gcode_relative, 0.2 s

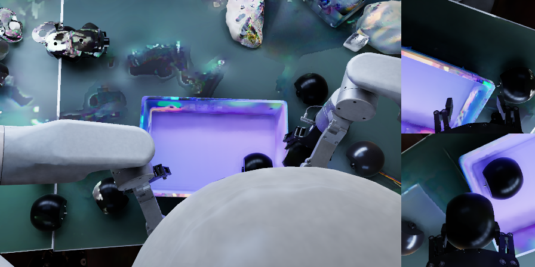R 277 -200 126, -16 8 -98, 44 90 0, 68. L 227 157 107, -1 2 -100, -36 93 2, 70. Camera 110 44 899, 27 -1 -96, -5 -100 0

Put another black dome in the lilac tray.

T1 G91 G1 X19.7 Y20.9 Z0.5 A-0.1 B-0.1 C4.0 S27.0
T2 G91 G1 X-1.3 Y26.5 Z-0.6 A0.5 B0.1 C2.5 S70.6
